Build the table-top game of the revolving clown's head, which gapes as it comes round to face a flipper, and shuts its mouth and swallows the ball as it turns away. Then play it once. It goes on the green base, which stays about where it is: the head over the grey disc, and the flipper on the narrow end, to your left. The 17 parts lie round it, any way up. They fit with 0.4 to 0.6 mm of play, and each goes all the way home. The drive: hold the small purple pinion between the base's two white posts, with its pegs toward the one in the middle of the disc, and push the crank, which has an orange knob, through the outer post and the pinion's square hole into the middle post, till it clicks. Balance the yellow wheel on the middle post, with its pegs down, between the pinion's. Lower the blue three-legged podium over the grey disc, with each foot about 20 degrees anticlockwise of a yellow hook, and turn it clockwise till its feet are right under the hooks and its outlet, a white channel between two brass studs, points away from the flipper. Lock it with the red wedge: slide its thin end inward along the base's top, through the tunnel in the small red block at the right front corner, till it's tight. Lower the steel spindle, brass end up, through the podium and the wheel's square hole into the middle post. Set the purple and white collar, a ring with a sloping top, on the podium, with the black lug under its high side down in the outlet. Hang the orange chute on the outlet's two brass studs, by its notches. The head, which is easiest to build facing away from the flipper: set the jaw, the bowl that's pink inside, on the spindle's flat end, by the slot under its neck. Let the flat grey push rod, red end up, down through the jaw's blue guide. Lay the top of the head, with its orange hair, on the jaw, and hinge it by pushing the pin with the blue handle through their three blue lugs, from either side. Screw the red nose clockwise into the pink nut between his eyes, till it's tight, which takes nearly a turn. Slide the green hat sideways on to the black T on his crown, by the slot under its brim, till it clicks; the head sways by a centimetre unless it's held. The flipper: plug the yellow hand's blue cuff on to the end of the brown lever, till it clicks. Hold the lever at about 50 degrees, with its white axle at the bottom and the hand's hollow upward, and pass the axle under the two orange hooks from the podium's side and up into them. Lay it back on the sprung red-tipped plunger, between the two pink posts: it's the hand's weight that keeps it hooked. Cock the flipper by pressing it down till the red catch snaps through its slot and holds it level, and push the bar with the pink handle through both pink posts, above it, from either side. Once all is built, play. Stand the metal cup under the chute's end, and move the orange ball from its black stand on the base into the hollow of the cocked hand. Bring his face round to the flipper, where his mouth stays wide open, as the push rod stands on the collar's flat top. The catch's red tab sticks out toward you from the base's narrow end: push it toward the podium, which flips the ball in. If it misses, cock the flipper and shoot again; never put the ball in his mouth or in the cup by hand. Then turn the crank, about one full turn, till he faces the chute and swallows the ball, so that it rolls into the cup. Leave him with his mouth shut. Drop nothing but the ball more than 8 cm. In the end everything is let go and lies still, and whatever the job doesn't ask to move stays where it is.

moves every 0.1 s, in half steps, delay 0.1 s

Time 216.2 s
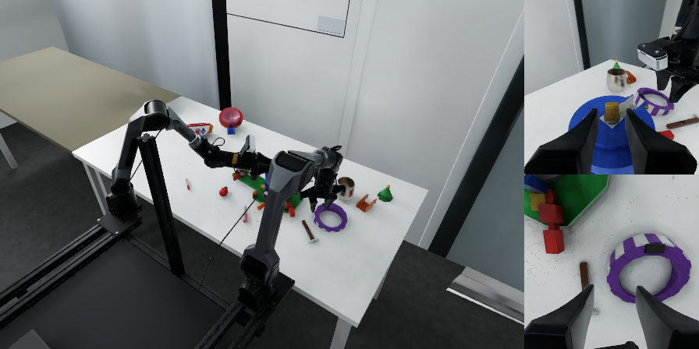C539 R550719473500600503596500527044 L512697507597523504503502400029

R498512496
R498510496
R498510496
R498508496
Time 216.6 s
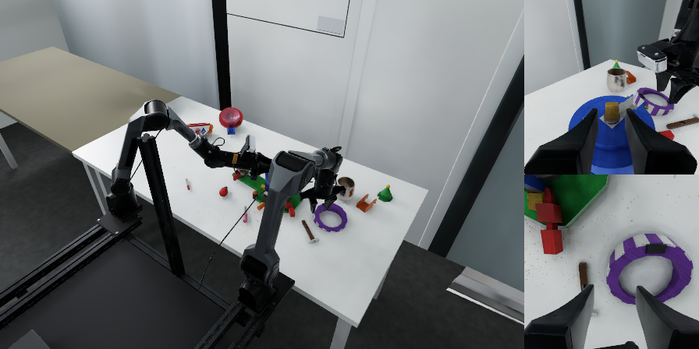C539 R550719473500600502596500527044 L512697507597523504503502400029

R500506498
hold
hold
hold
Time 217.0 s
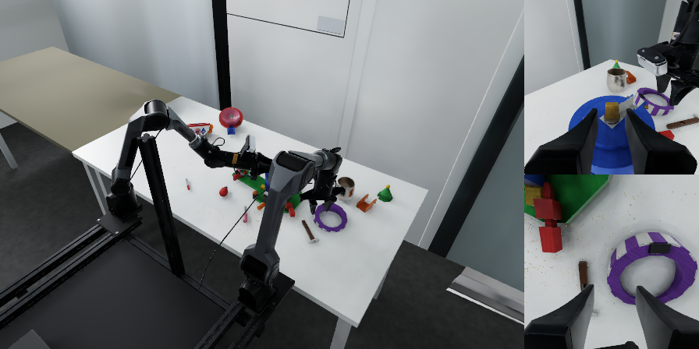C539 R550720473500600501596500528044 L512697507597523504503502400029

hold
R500518498500498498500
R499534494
R499538494498498498500
R498536496
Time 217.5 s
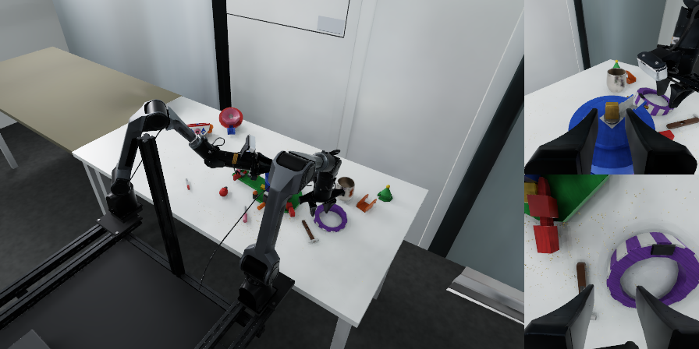C539 R549724472501600501596499529044 L512697507597523504503502400029

R500530498
R500524500
R500522498
R500516500
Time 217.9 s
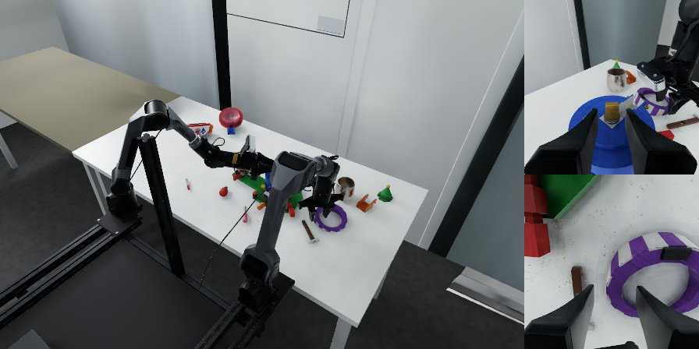C539 R549729472501600501596499530044 L512697507597523504503502400029

R500516500
R500516500
R498518498
R498514498
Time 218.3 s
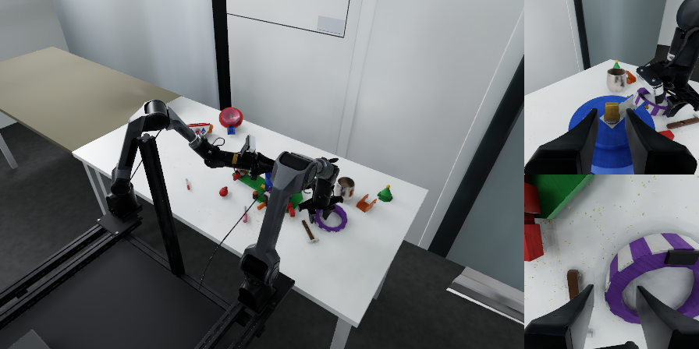C539 R550731472501600501596499529044 L512697507597523504503502400029

R498508500500500500465
R500504500500500500465
R500502500500500500480
R500502498500500500491
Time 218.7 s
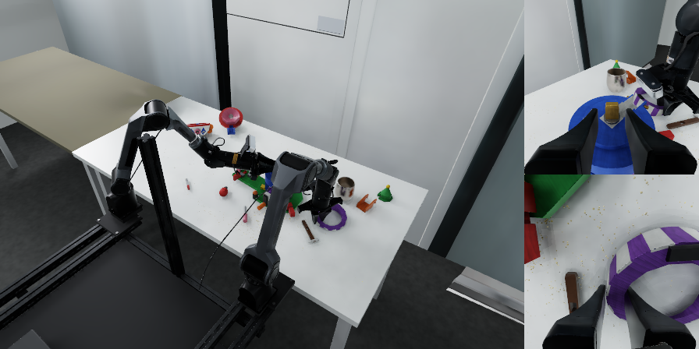C539 R549732472501600501595499530019 L512697507597523504503502400029

R500500498500500500491
R498500500500500500491
R498502500
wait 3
R502474502500502498490 L485482508500496500500
R505448505 L470464517500494502500
R515428512507508491490 L467452542498484504500
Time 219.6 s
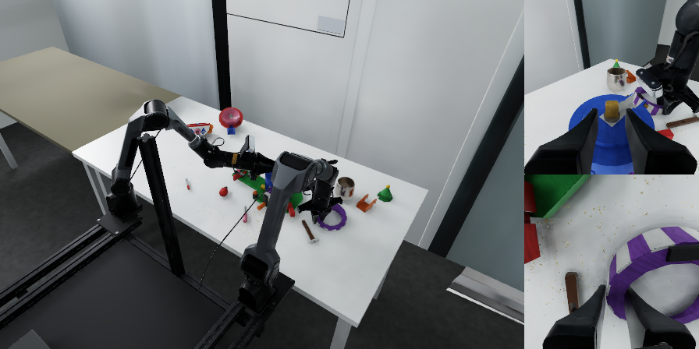C539 R549731472502600500595498530019 L510696508597524505504502400029

R527412523514512484490 L472446563498476504500
R533412528519514478490 L478454570495472505500
R536418532521516478490 L479458576493468507500
R538424537523518476490 L481454580491466507500
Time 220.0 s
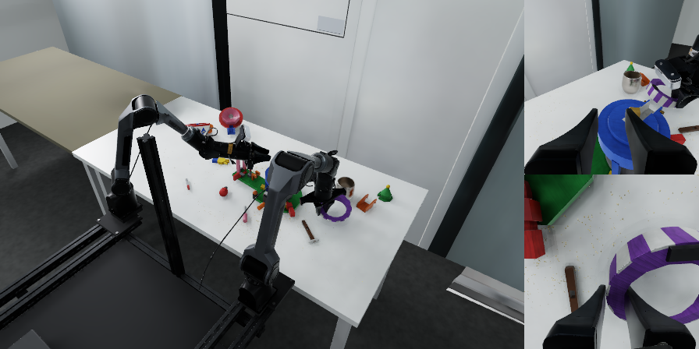C539 R553720474510599506596489524019 L505689518595528517517501402029

R536432536523516478490 L483452573491470505500
R539428543527516477490 L480448572488470503500
R541424547531518475490 L475446574483468504500
R535432542529516477490 L479454560486474502500
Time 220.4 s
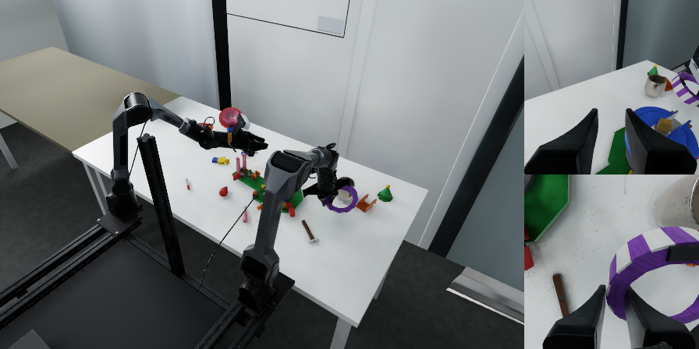C539 R558713479522596515596476514019 L502684530589533531534496406029

R535428546533516478490 L475450558479474504500
R538424553537518476490 L471446557473472503500
R538418557543518475490 L468442549465474504508
R537414561545518475490 L467442538461478504508
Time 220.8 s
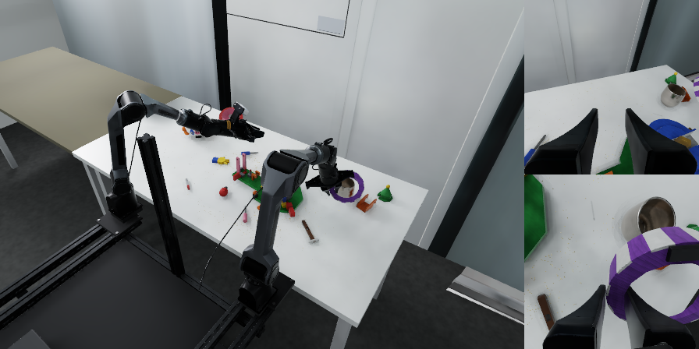C539 R564705486534590528593464501019 L498677540582540540549485414033

R531412562549516478490 L473450521456484501500
R525414561548514481490 L477456507454490501500
R517414562552512484490 L485462488452500496500
R511414564552508486490 L493462477452506494500
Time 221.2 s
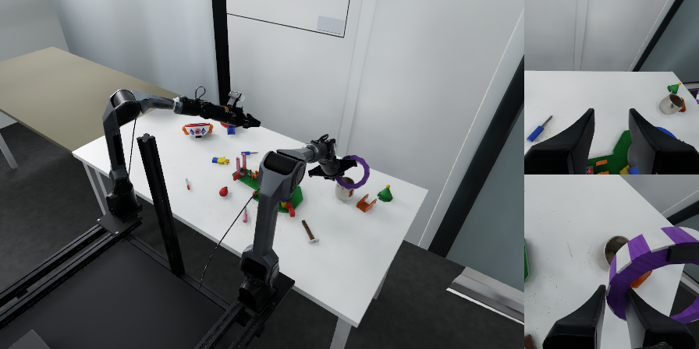C539 R568695495546577544589456484019 L493672543578551536557466425037

R501412564554504490490 L500462466455510493500
R495408564555502492490 L505460460455514493500
R485408561555498496490 L509460455455516489500
R477406560557496499490 L512460451457520487500
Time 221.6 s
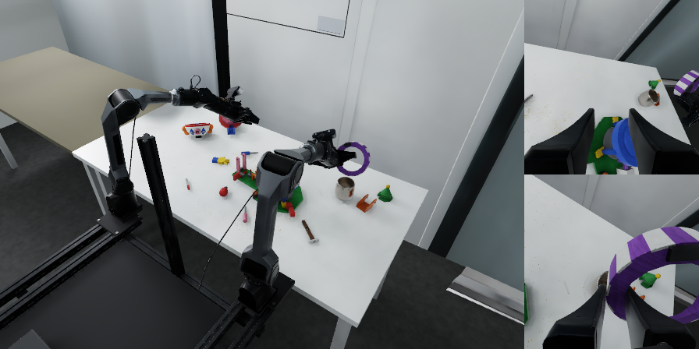C539 R567685504549562561587459472019 L493668539581556518552446434037

R469408559556492503490 L516464451457522487500
R459408558552496502490 L520466452459524485500
R471428539536498500490 L514474463471518489500
R488446521524500499490 L509480477485512492500
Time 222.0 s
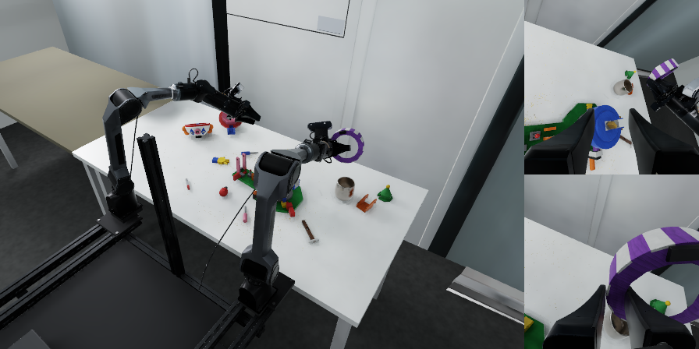C539 R561677513546546576588469465019 L495664532585552499542429443037

R499458508514500498490 L506484487495508495500
R504464502510502497490 L505486491498506498500
R504466502508502497490 L505486491
R502466502508502497490 L503488490
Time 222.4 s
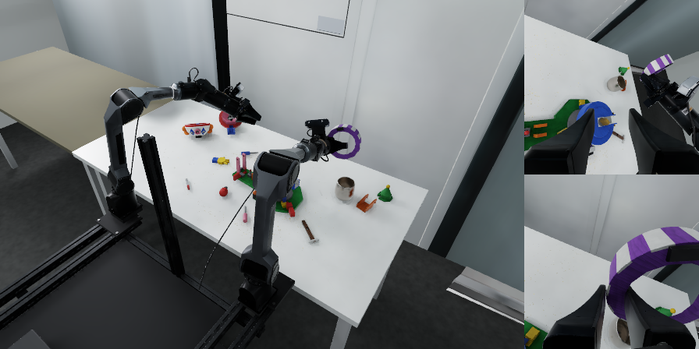C539 R560676514546545577588469465019 L496663532586551496541428444037

R504468502508502497490 L501492492
R504476502506502499490 L500494496
R502484502 L502494498
R502492500 L502496498
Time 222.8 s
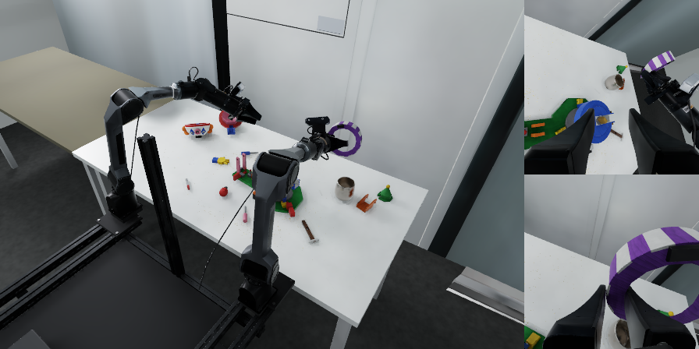C539 R560672514547542578588470463019 L496662531586551495539428443037

hold
hold
hold
hold
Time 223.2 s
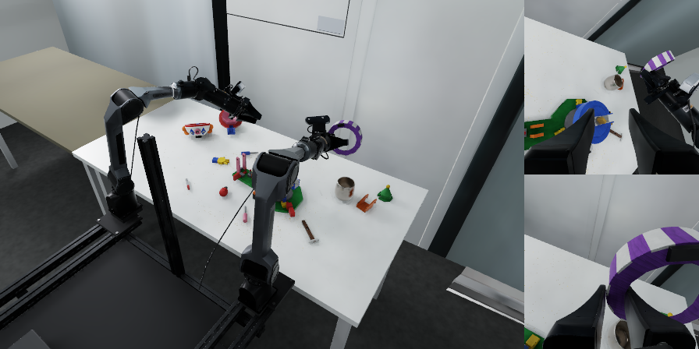C539 R560672514547541578588470463019 L496662531586551495539428443037

R487492507512496501490 L505492491487506494500
R483490506514492504490 L505492491487506494500
R466484514523482509490 L508482483481512490500
R445478522528474515490 L511472477476518483500
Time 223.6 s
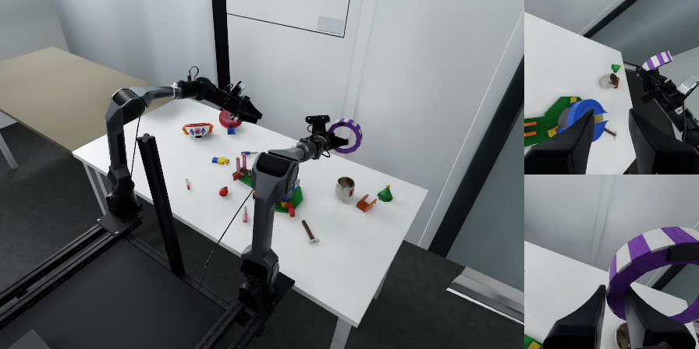C539 R559669516545535582589473463019 L497661529587548489536422448037

R430470528532470520490 L513462473472522479500
R422468529532470522490 L511452475471524474500
R419468525529470524490 L511444477473524473500
R413474520525468525490 L508438481475524469500
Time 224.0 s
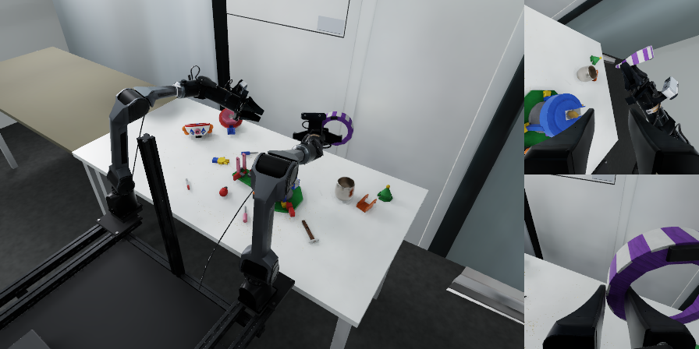C539 R549662520529522593596489473019 L499654526590533472520410460037

R407478517523466527490 L506434483478522467500
R406482513519464526490 L510442483481520470500
R405484507517464528490 L514452482487516474500
R405488501513462530490 L510470485494510483500
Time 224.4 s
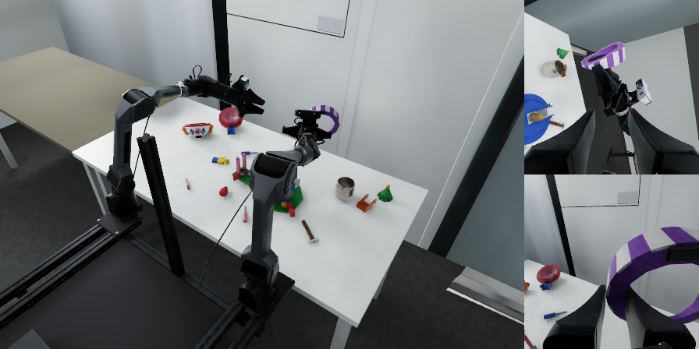C539 R536657523509511599599506490019 L501644524591514460502404471037

R404490497511462529490 L503486490499506492500
R404494491507460529490 L501494492
R403496487505460529490 L501496494
R405498483502460530490 L501496494
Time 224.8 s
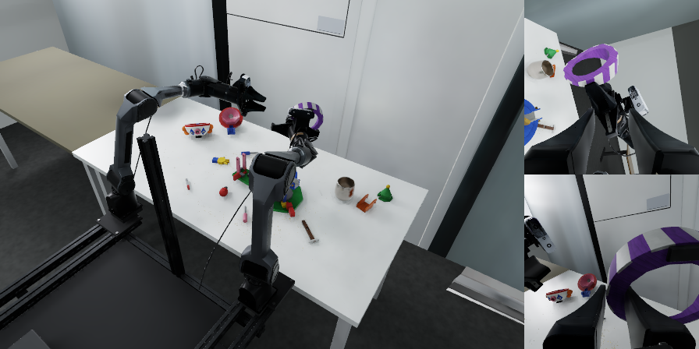C539 R521653522487503599597521512019 L502643524591510459499404473037

R412500480499462528490 L499498494
R435504484498472520490 L499498494
R446508484496476518490 L500500496
R451510484494478515490
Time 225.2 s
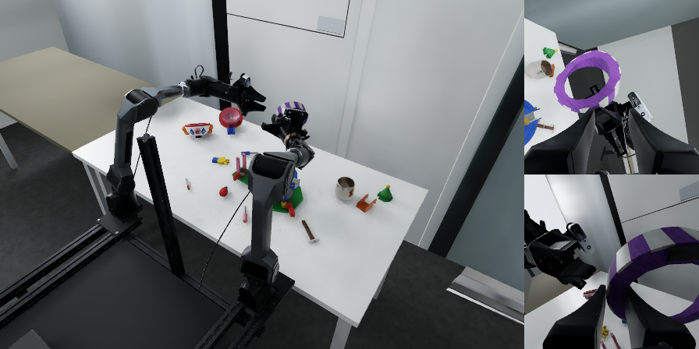C539 R510651520470499595590533529019 L502642524590510458498404472037

R455510485494480515490
R459510485495482511490
R467512488495486509490
R471512489495488507490
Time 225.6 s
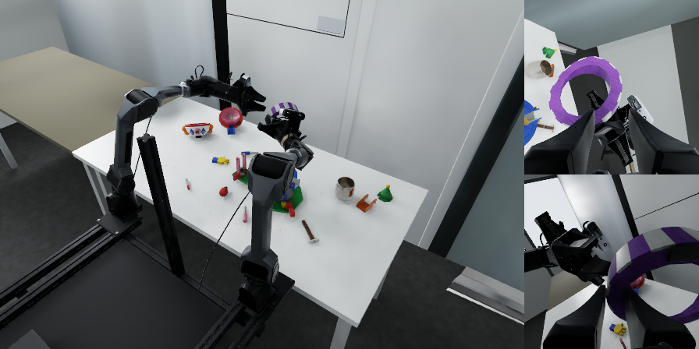C539 R505651518462497592585539537019 L502642523590510458498404472037

R475512491495490507490
R475512491493490507490
R475512491493488507490
R475512489493490507490
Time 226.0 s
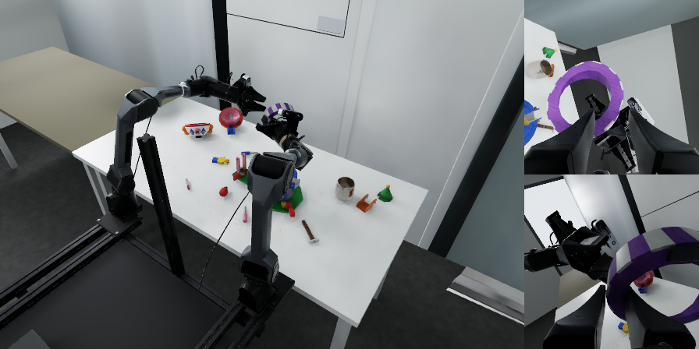C539 R502651517457496590581542540019 L502642523590510458498404472037

R481512492495492505490
R486514496496496504490
R490514499
R492516499496498502490
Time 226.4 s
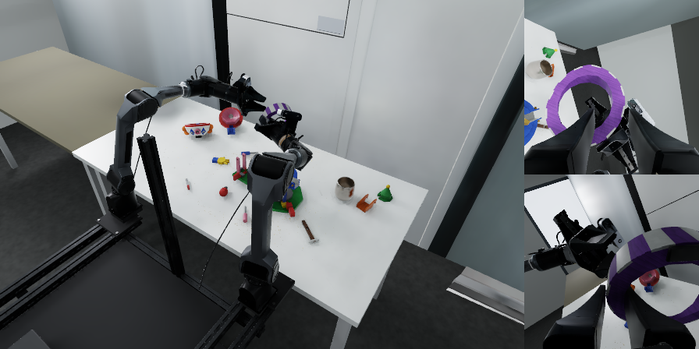C539 R500650516455495589580543542019 L502642523590510458498404472037

R492516499
R492516499
R494512499
R498508500
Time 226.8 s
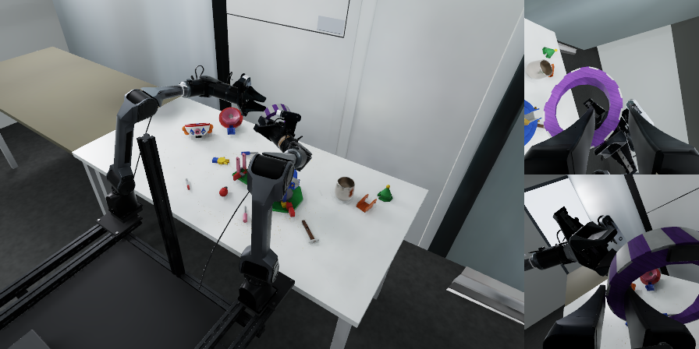C539 R500651516455496589579544542019 L502642523590510458498404472037

R500506500
R500504500
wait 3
L514498487
L525498479502502500500
L529498479
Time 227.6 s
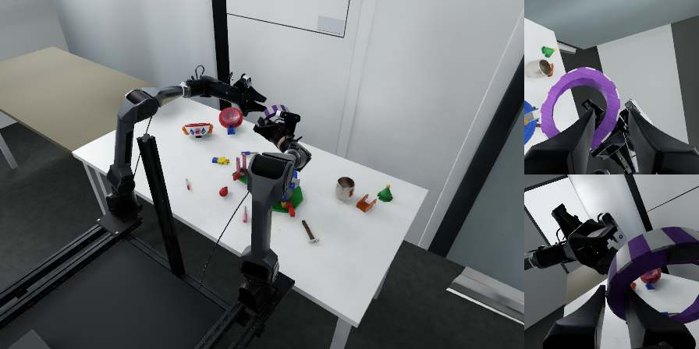C539 R499652516455497589579544542019 L503642521590510457497404471037

L528502487
L527506495
L524508499500494504500
L520506500500494504500
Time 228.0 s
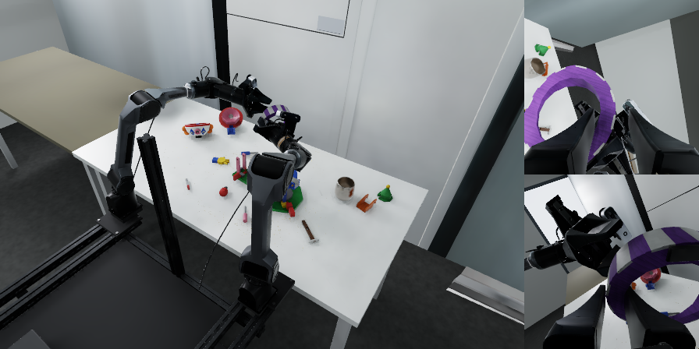C539 R499652515454497589579544542019 L508642518589510456496404471037

L514506504
L514506504
L514508502
L516508500
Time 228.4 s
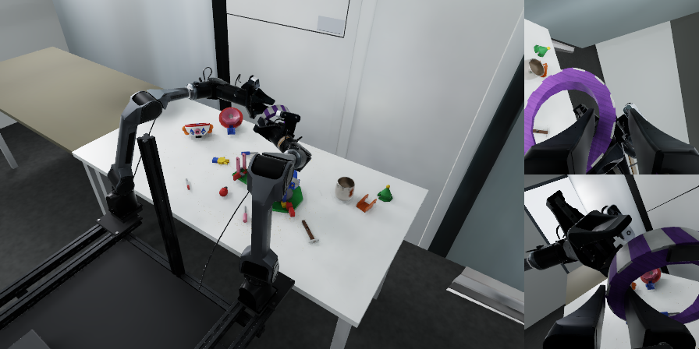C539 R499652515454497589579544542019 L510642517590510457496404471037

L514508502
L510506503502498502472
L505506507502498502472
L502502504502498502486
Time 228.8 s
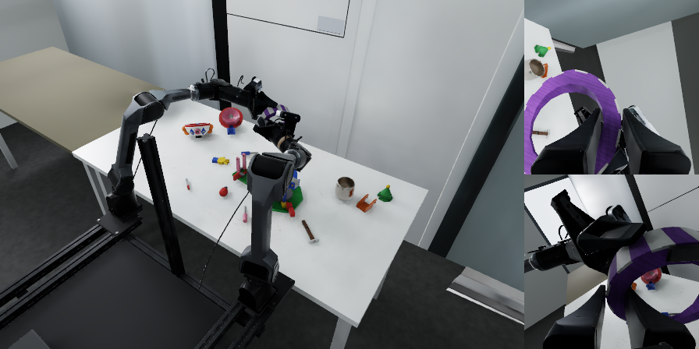C539 R499652515454496589579545542019 L512643517590511457497405470020

L500498502500498502490
L500498502500498502490
L500498502500498502490
hold
hold
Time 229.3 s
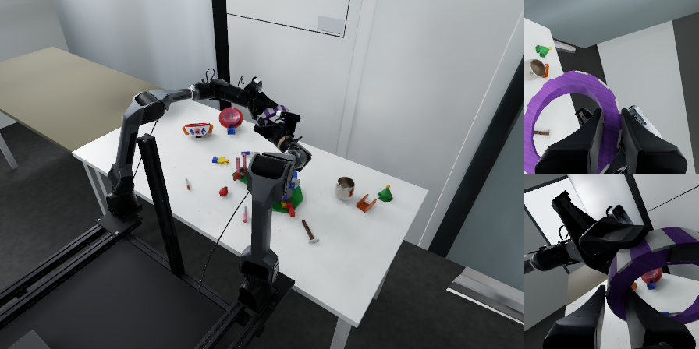C539 R499652515454496589579545542019 L512643517589511457497405470020

hold
hold
R502502502500500498514
R502502502500500498512
